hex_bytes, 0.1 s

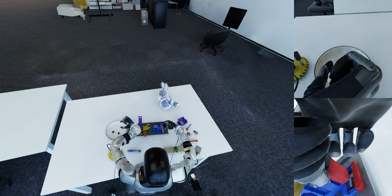R 165 949 515, -87 49 -9, 9 -2 -100, 18, tips 7 -81 133, 6 -112 132, 13 -77 86, 27 -80 86, 39 -82 70. L -195 894 499, -90 41 -14, -14 2 99, 42, tips 6 66 136, 2 121 134, 10 78 85, 25 81 82, 38 84 71. Camera 1011, 1 75 66, 100 -2 0

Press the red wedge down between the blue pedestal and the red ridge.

8098007FE800800800FFF80080080080080080080080080080080080080080080080080080080080080072A800800800800800800800800800800800800800800800
